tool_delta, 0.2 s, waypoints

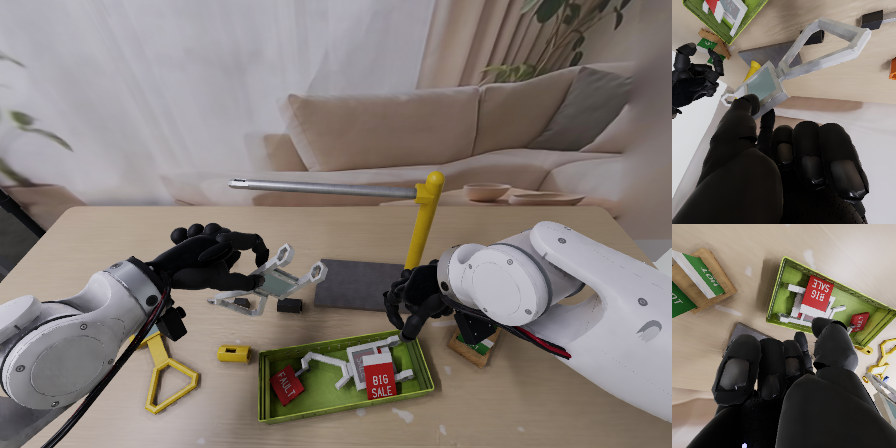R 104 489 231, -44 78 -45, 1 -49 -87, 19, tips -7 -137 198, 10 -161 199, -4 -123 119, -5 -129 104, 21 -117 96. L -112 384 280, 87 50 1, -2 1 100, 8, tips -6 146 201, 10 156 184, -4 127 108, 4 136 94, 15 128 80. Camera 622, -1 72 70, 100 1 0

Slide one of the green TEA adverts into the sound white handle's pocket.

R544499477526497514503t501499500i500501499 L500500500500500500492t499500500i500500500
